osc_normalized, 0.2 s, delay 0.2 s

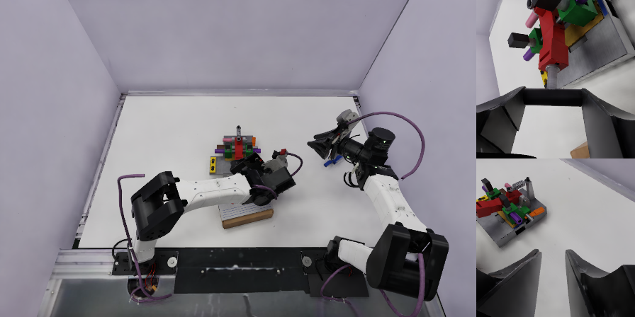R 345 -247 210, 69 70 -19, 71 -71 0, 27. L 287 -6 119, 86 16 -49, -31 -60 -74, 66. Camera -109 13 853, 51 -1 -86, -1 -100 1

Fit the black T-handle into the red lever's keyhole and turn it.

[0.000, 0.000, 0.000, 0.000, 0.000, 0.000, 0.42, 0.001, 0.009, 0.002, -0.353, 0.001, 0.144, 0.46]
